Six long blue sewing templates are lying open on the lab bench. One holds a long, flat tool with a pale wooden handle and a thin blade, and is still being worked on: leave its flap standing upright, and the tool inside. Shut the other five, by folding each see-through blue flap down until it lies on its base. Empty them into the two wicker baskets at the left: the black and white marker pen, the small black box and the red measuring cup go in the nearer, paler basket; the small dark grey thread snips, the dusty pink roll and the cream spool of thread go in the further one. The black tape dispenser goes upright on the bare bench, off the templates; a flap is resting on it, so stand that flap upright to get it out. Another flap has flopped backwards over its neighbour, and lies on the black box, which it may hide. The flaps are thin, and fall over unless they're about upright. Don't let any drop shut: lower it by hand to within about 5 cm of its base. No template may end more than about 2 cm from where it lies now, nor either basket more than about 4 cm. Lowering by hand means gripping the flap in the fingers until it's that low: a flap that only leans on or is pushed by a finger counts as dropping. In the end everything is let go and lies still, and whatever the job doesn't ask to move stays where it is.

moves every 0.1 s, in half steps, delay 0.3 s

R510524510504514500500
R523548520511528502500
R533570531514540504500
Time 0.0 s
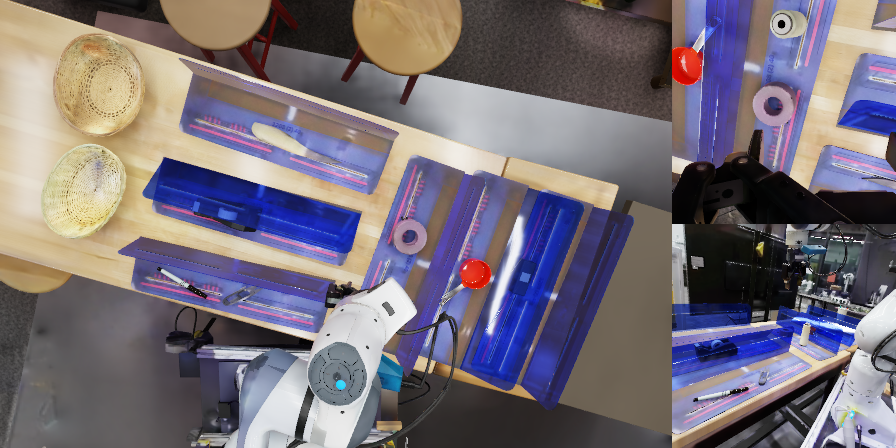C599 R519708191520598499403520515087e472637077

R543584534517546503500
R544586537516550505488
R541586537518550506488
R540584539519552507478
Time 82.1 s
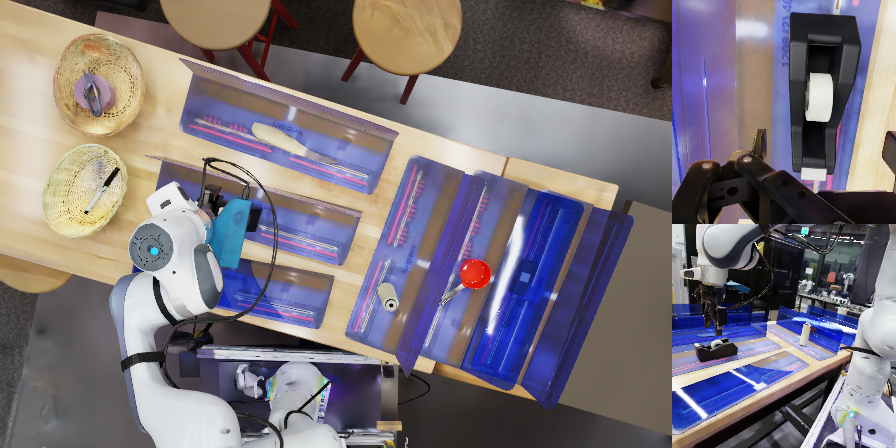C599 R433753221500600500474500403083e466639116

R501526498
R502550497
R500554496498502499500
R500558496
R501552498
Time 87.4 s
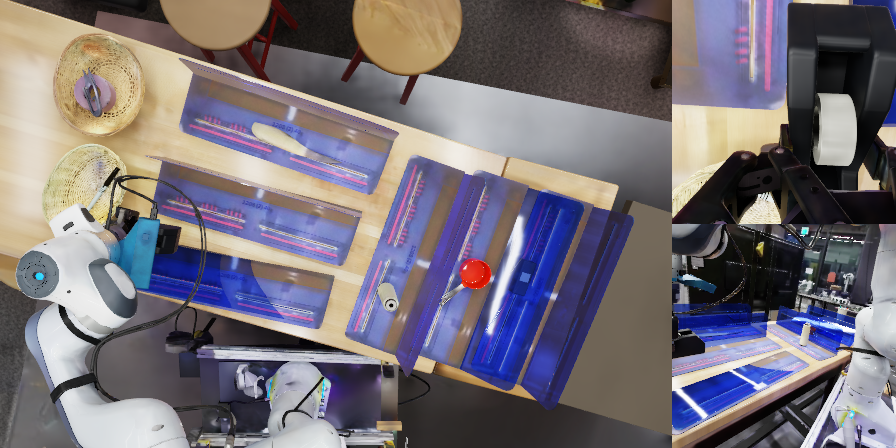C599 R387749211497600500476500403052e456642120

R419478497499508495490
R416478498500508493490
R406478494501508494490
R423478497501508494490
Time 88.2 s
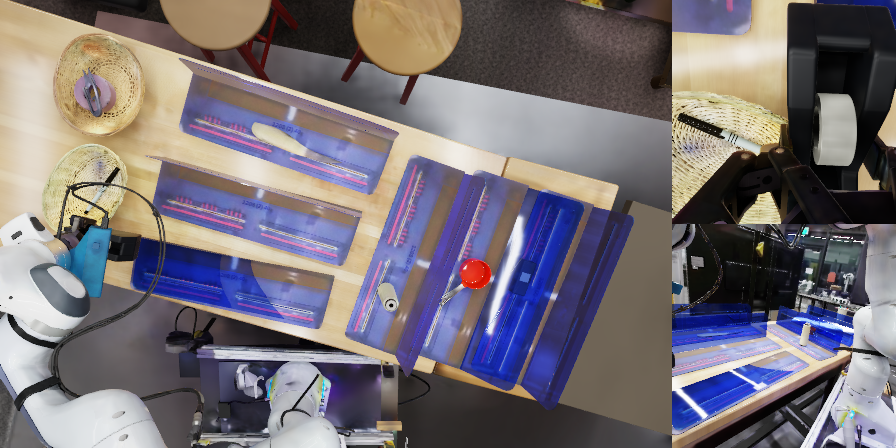C599 R363749206497600500475499403052e447648127

R417480496501508494490
R414480497500508493490
R404480495501508494490
R420480498501508494490
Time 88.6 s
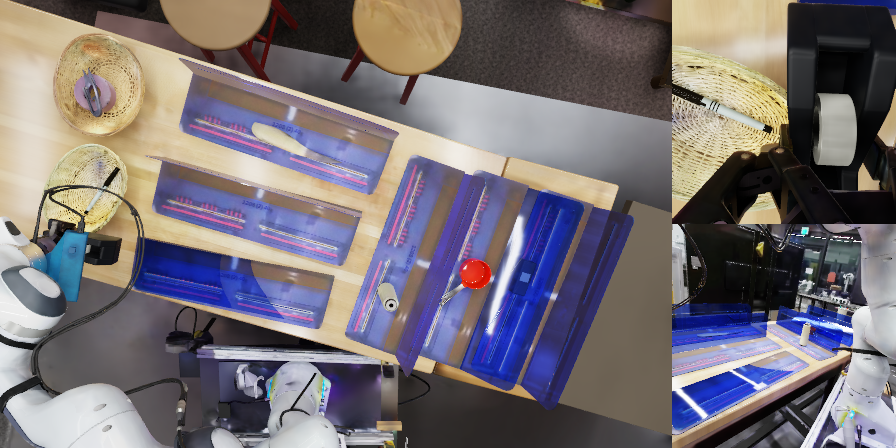C599 R353749205497600500475499403052e443651130

R417482496500508496490
R415482495501508494490
R405480493501508494490
R421482496501508494490
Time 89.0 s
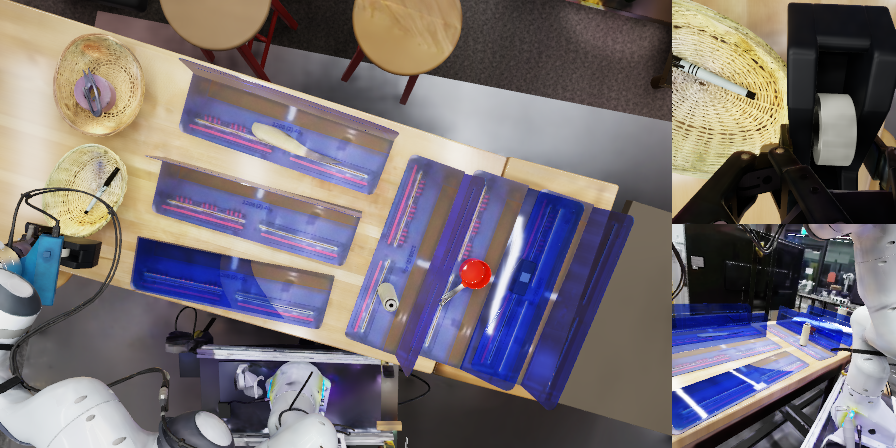C599 R342748203497600499475499403052e437656133

R418498494501508494490
R420512495501510494490
R421520496501510494490
R429540496503508495490
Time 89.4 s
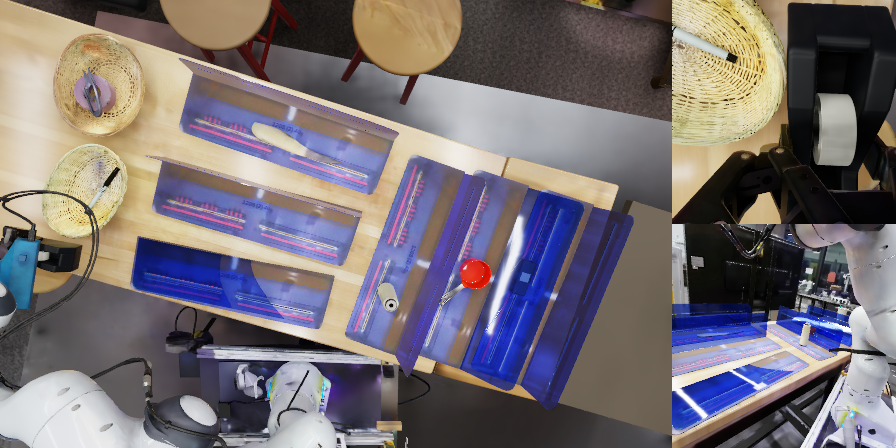C599 R329749201498600499475498403052e429663136

R437552496503508495490
R447558500503508495490
R461538503503508495490
R468530507505508496490
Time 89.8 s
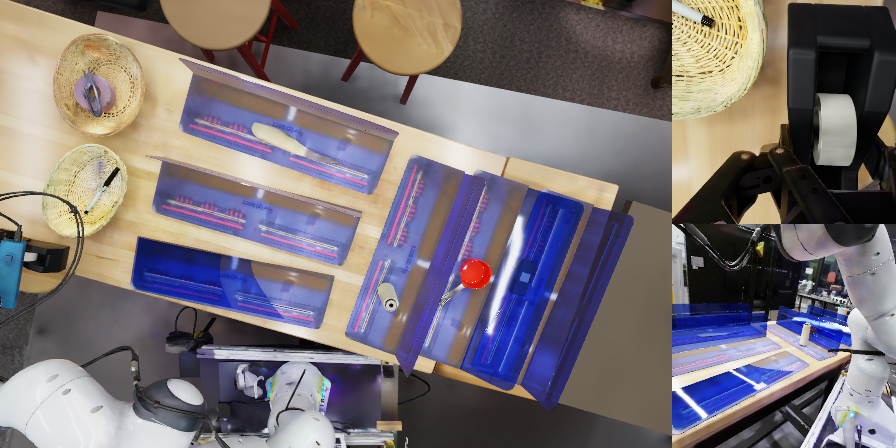C599 R321755199498600498474498403052e424670138

R474524508506508497490
R478520506508508498490
R481514505508508498490
R484510504508508498490
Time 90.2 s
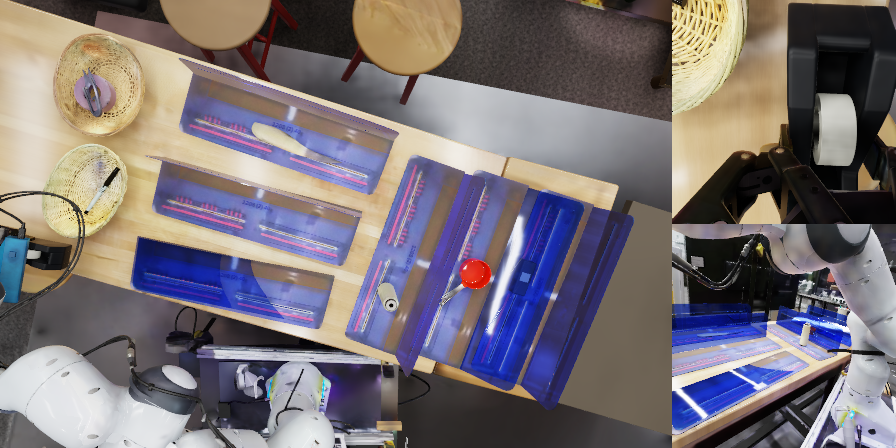C599 R318764199499600497474496404052e420677140

R486508504506506497490
R488506505506506497490
R488504505506506497490
R490504506508506498490
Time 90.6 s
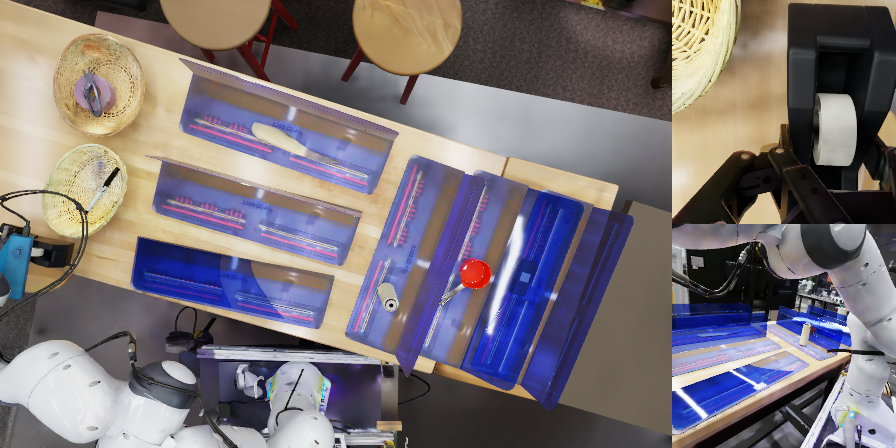C599 R317768199499600497474496404052e419679140

R490504506508506498490
R491504504508506498490
R494498503506506497490
R495496501507506495490
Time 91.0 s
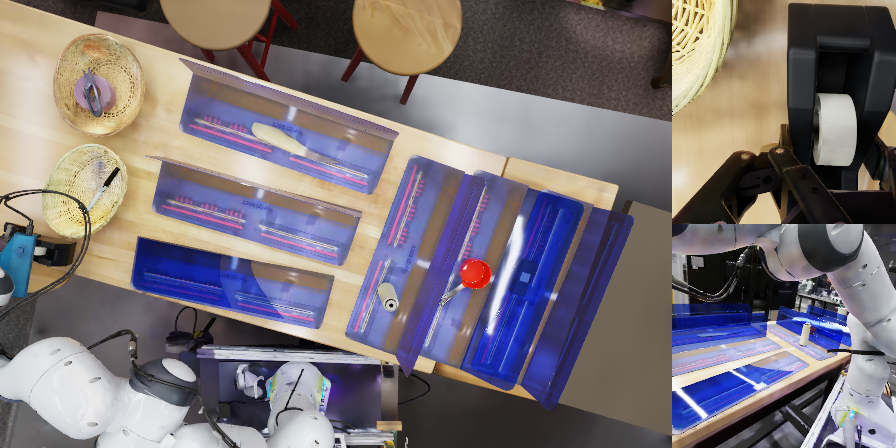C599 R316771199498600497474496404052e418680141

R495496501507506495490
R495496501507506495490
R495496501506506497490
R495496501506506497490
R495496501506506497490
R495496501504504498490
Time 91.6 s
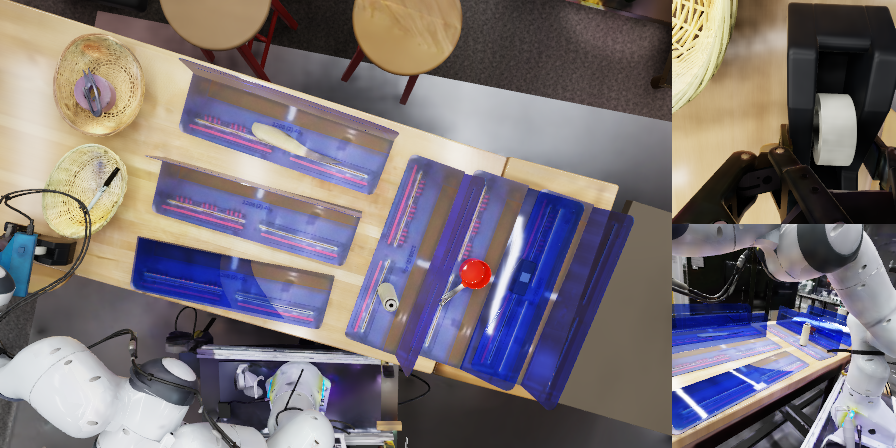C599 R316771199499600498473497404052e418680140

R496496502
R496496502
R500496504
R501496503
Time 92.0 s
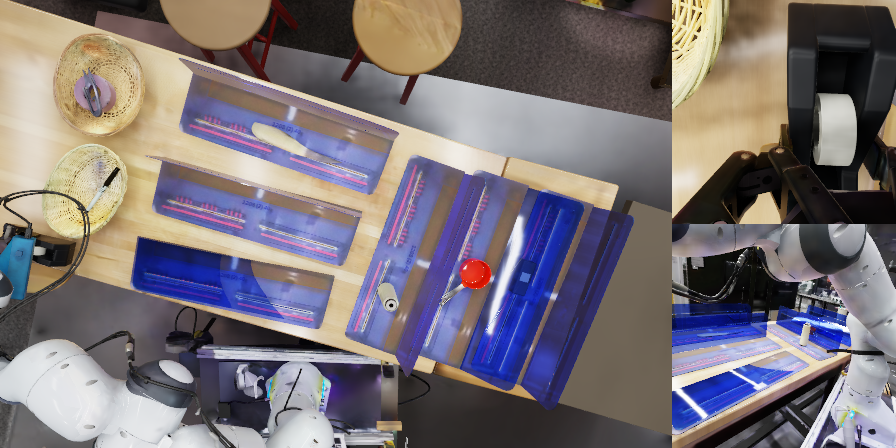C599 R316771199500600500471500404052e417680140

hold
hold
R504500498
R504500498
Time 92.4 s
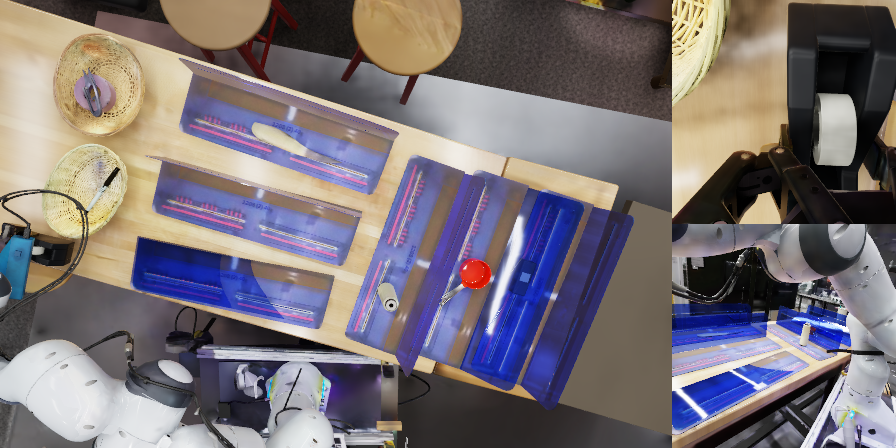C599 R315771200499600500471500404052e417681140

R502500497
hold
hold
hold
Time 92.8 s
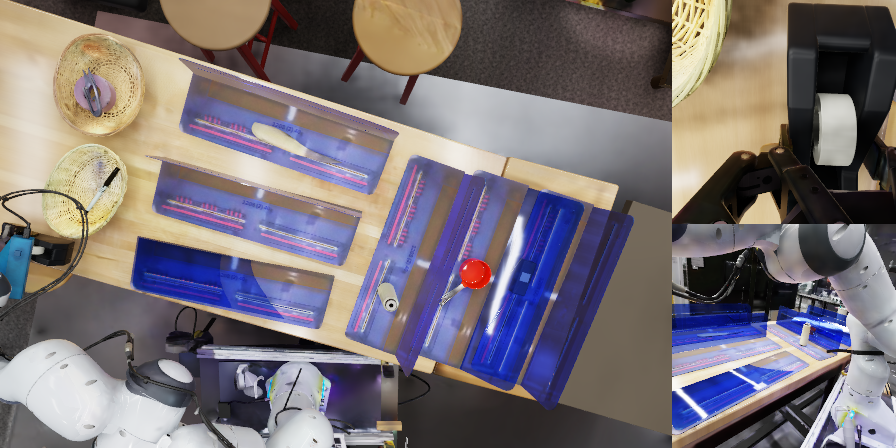C599 R316771200500600500471500404052e417681140

hold
R499502497
R500506500
R502506501500500500532
R502506501500500500532
R501502503500500500532
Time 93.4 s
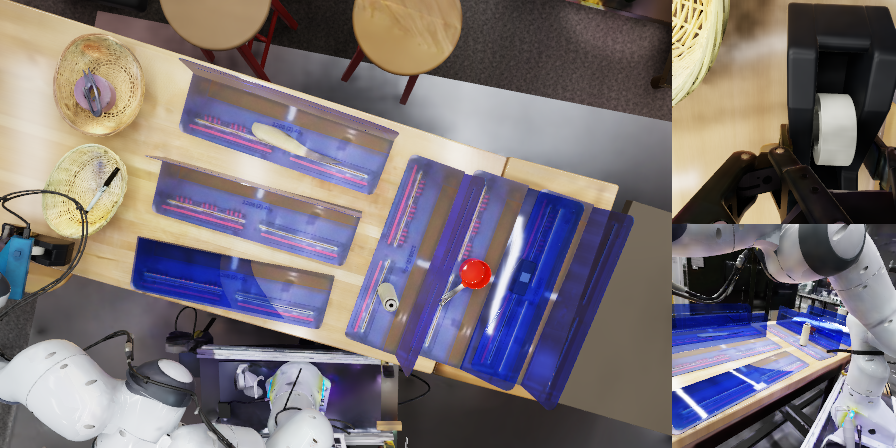C599 R315771199500600500471500404052e417681140

R502506501500500500524
R505510499500500500514
R506512497500500500506
R506512497
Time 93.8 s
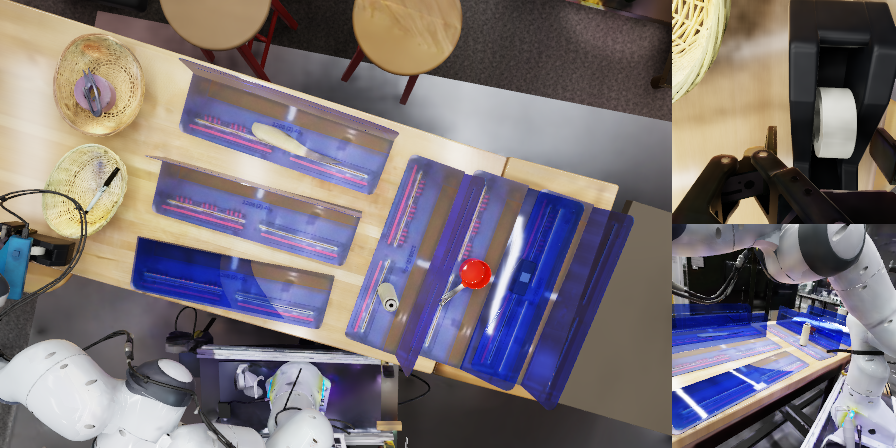C599 R315770200500600500471500404078e417681140

R505512499
R503508499
hold
hold
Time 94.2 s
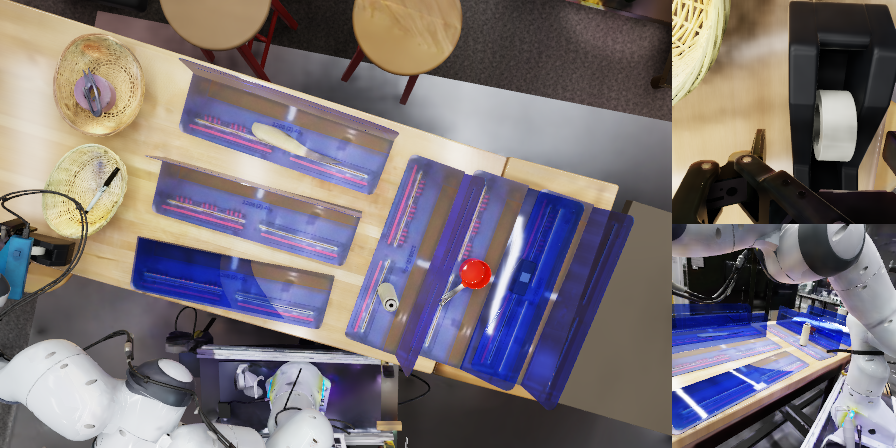C599 R316771199500600499471500404084e417681140

R497498501
R498496499
R500464500
R503432499
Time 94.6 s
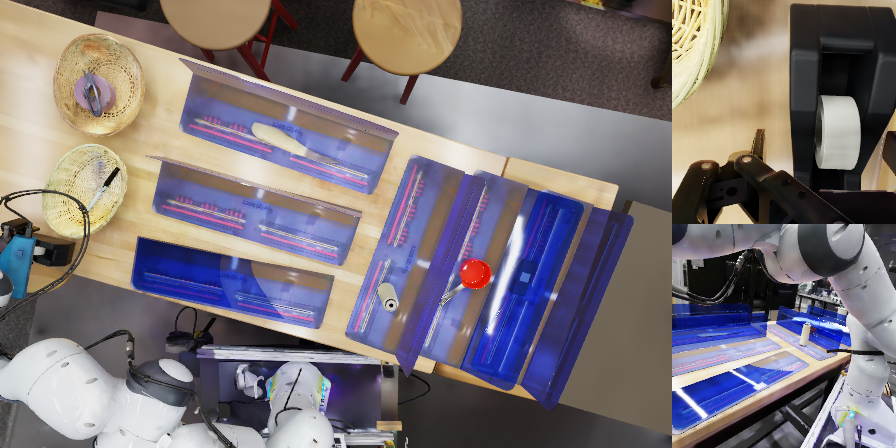C599 R316772199500600500471500404084e417681140

R518408506499500497500
R533394510
R557406517497500494500
R574426524495498493500
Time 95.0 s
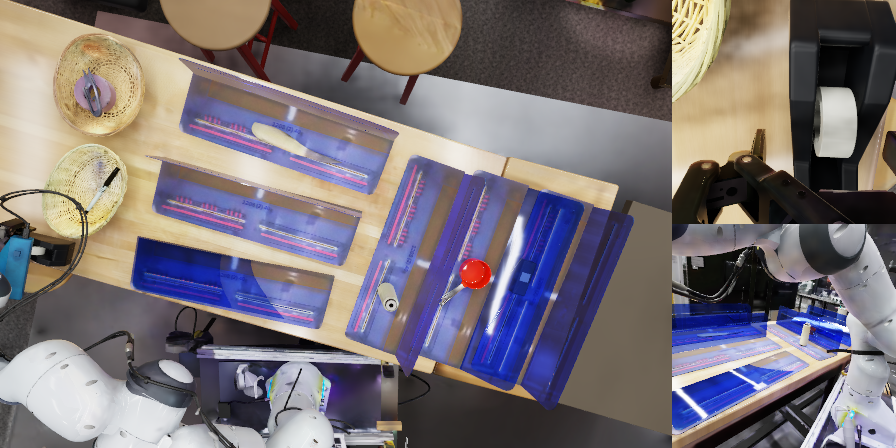C599 R315765200498600501470501404084e418678139

R584446523493498492500
R594460522492496493500
R596464518491496492500
R599464516491498492500
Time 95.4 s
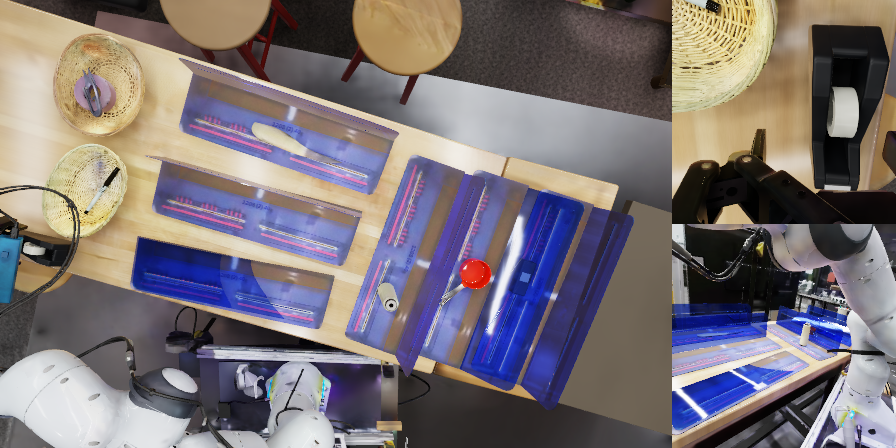C599 R322755205500600502470502405084e422673139

R579468504491498495500
R578468501490498497491
R580468502489498496490
R588464507489498496493
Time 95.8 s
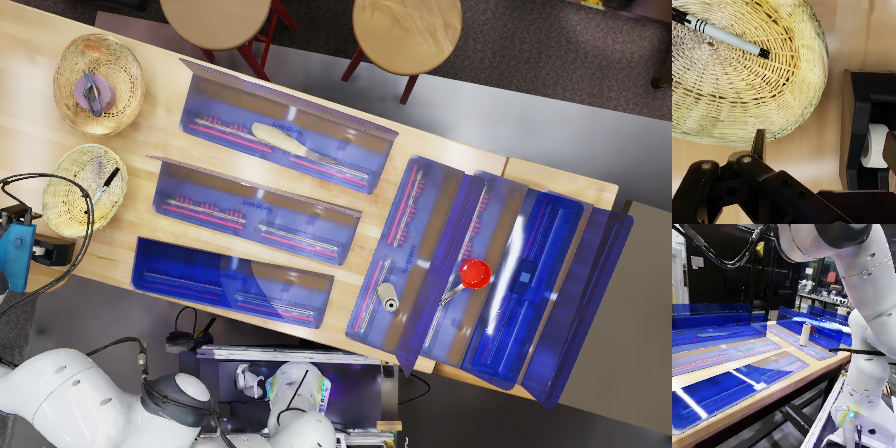C599 R336750212504600502471503404083e429667140

R574468503490498497500
R576466504490498497492
R579466504490498497492
R587464509489498496494
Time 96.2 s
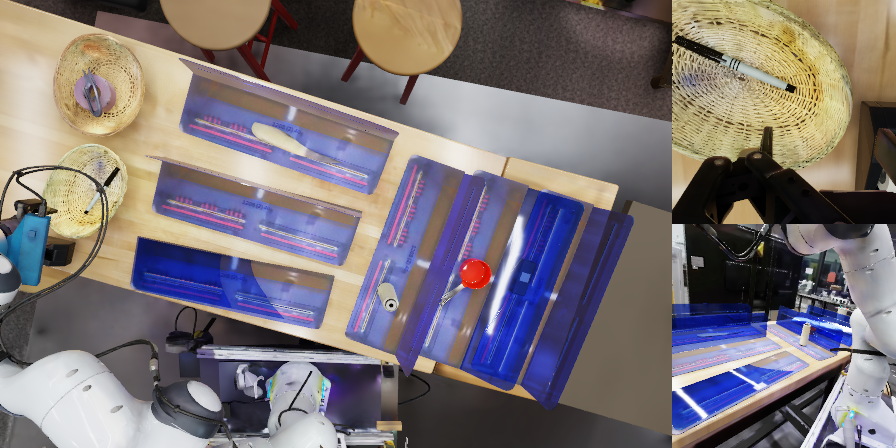C599 R347747216506600501471502404073e434663139

R573468505489500498500
R574468508489500498493
R576466509490500497493
R584464511490498497493
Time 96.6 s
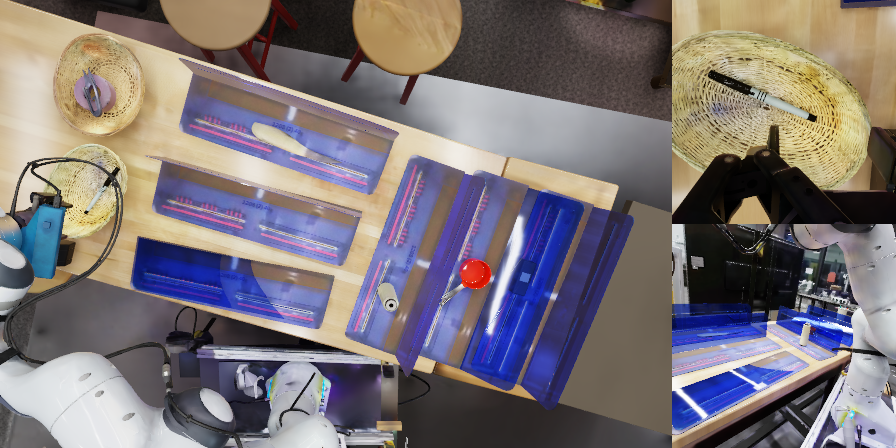C599 R357744220508600500472502404066e438660139

R568468507489498498500
R571466509489498498493
R575466511489500498493
R582462515489500498494
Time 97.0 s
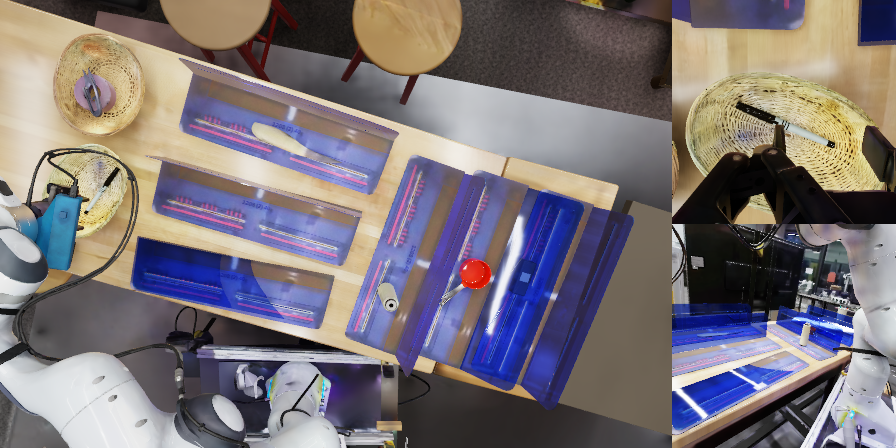C599 R368740225510599499472502404059e442657139

R565468507491500499500
R567466508491498499494
R568466509491498499494
R578462513491498499494
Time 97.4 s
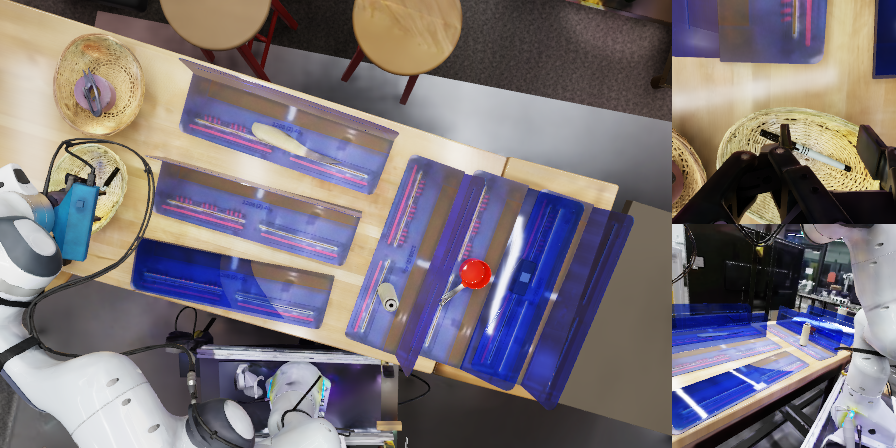C599 R379737229513599497472501404052e445655139

R564466509490498501500
R567468511490500501500
R569472512491500499500
R576472516491498499500
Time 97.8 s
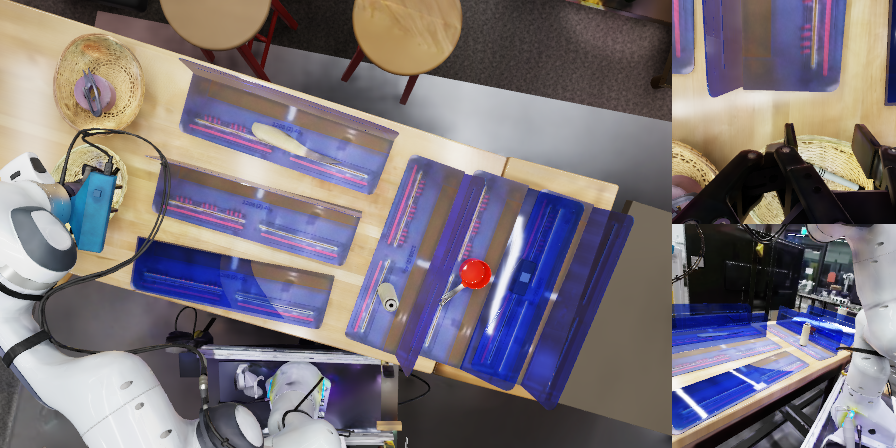C599 R391733234515599496472501404045e449654139

R559474511491498499500
R564482514491498499500
R566490517491498499500
R577496523491498499500
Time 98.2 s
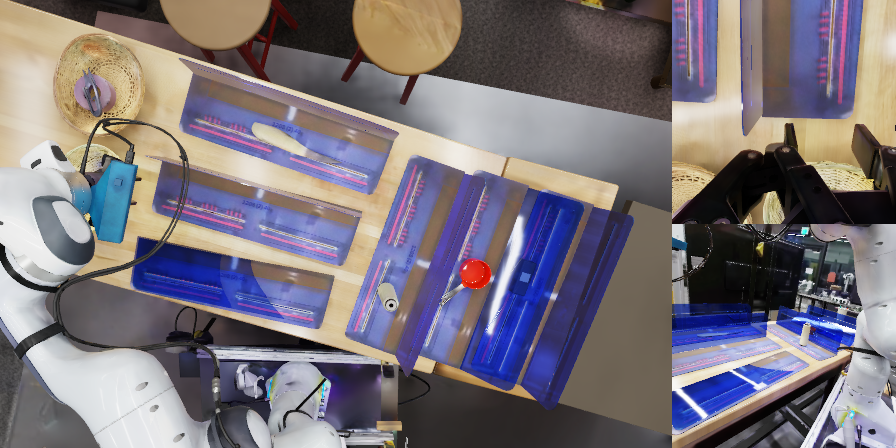C599 R401731237516599495472500404045e452653139

R561496519493498500500
R561506519494498499500
R561518519494498499500
R564526521494498499500
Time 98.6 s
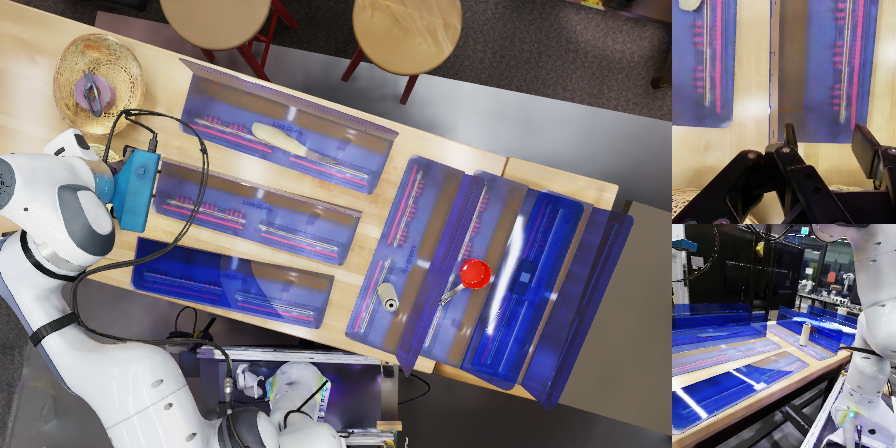C599 R411731241517598493472498404045e454653140

R559536522
R545542521
R531542518498498499500
R517532514
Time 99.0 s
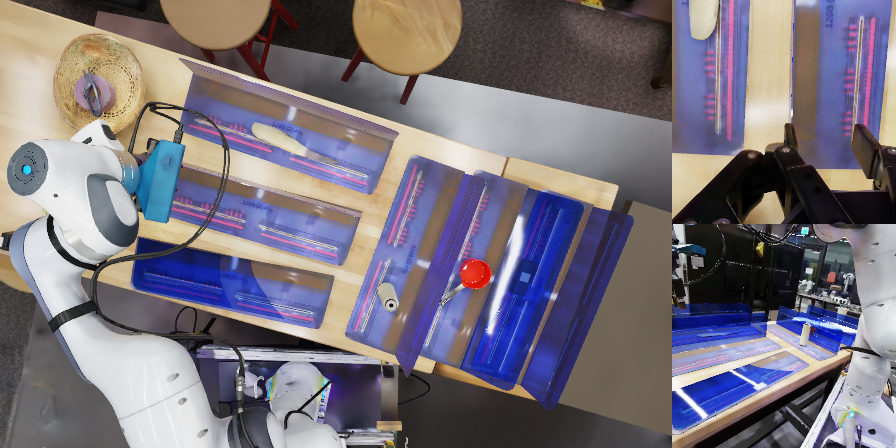C599 R421734243519598491472496404045e456653141

R507528511
R504524509
R502522508
R502520508
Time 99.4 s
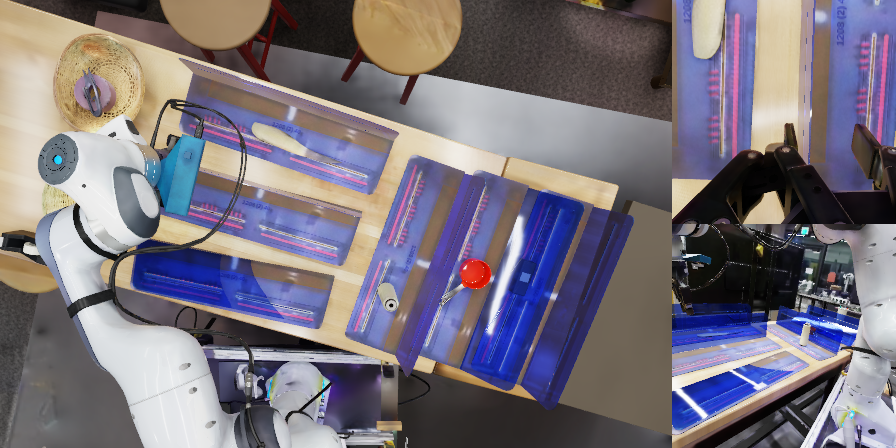C599 R426739244519598490472495404045e457654142

R504520509
R504518509
R504520509
R501514510
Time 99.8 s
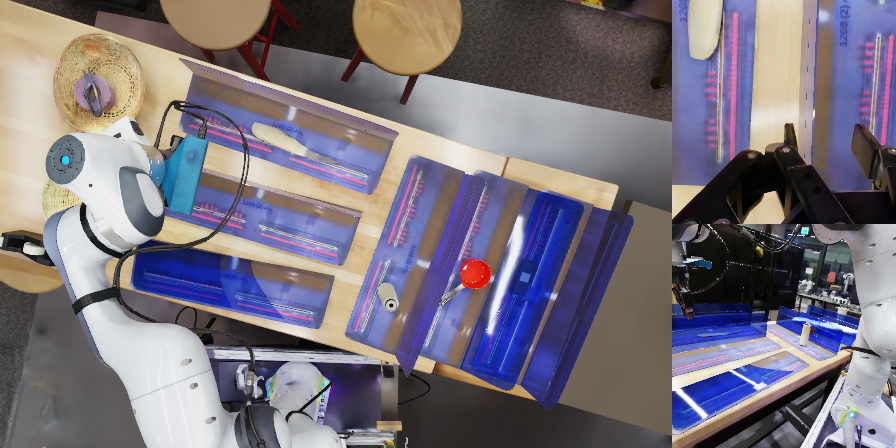C599 R426743244519598490472495404045e458654142

R501508510
R498502511
R498500511
R500500512
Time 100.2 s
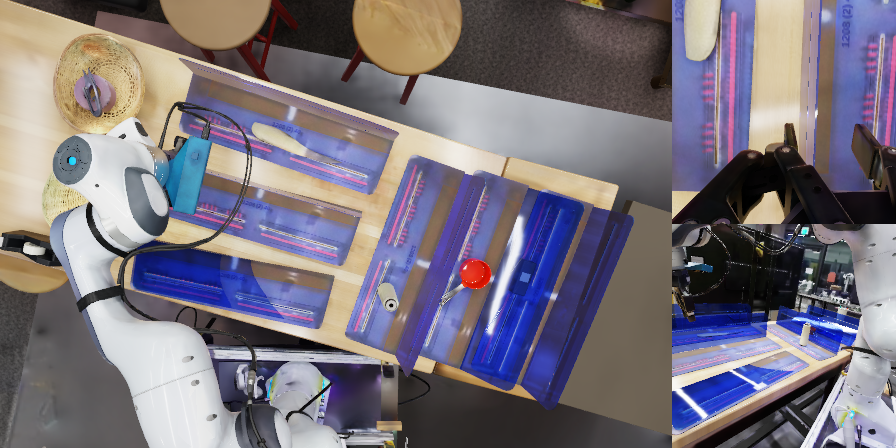C599 R427745244520598490472495404045e458654142

R500500512
R498500511
R498500508
R496500507
R494500506
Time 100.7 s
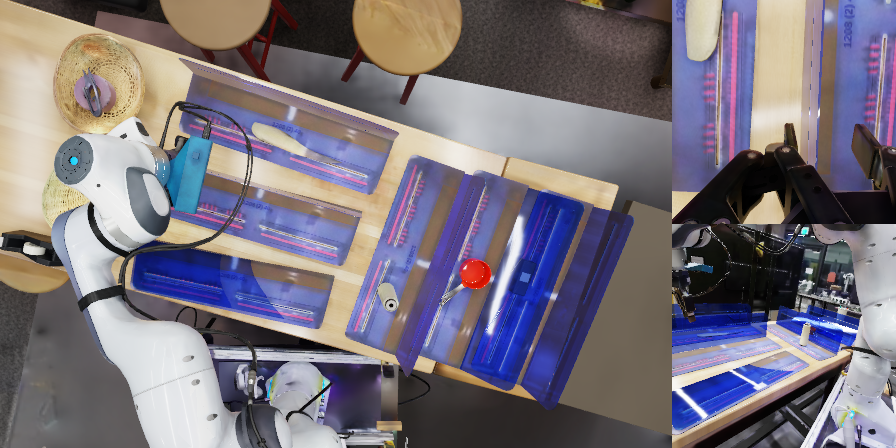C599 R427745244519598490473496404045e458654142

R494498506
R494498503
R495498501
hold
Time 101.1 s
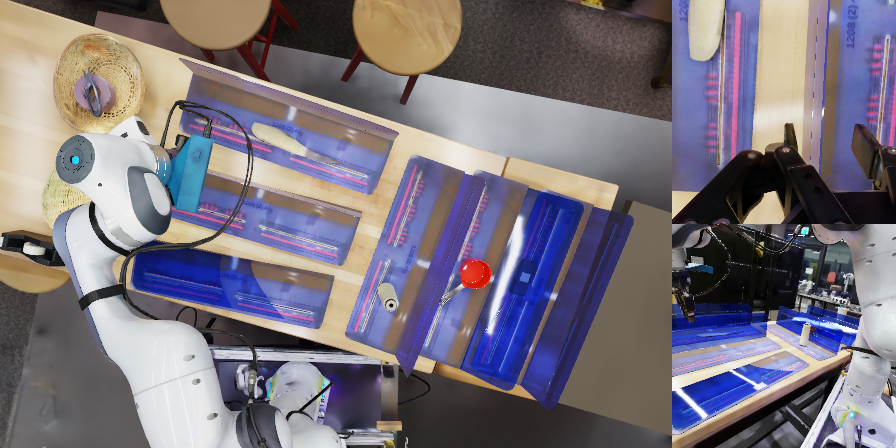C599 R427745245519598491473496404045e458654142

hold
hold
R500500496
R500500496
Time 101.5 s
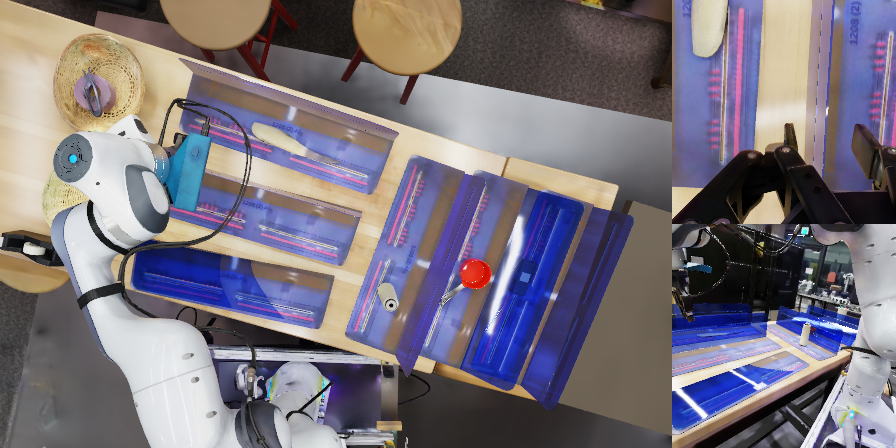C599 R427745246519598491473496404045e457654143

R500500496
R500500496
R500498496
R500498496
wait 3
R500500500499500502485
